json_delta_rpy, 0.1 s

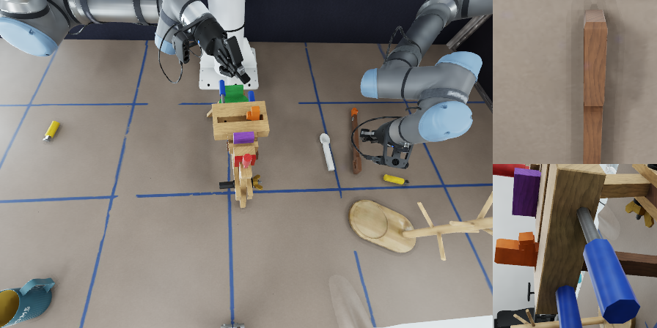R 375 46 300, 74 61 -30, -24 -19 -95, 0. L 454 491 99, -40 15 -90, -26 -96 -4, 27. Camera 807 5 703, -41 7 -91, 6 100 5

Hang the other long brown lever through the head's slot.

{"left": {"position": {"x": 2.5, "y": -1.4, "z": -7.7}, "rotation": {"roll": -1.0, "pitch": -1.5, "yaw": 0.2}}}
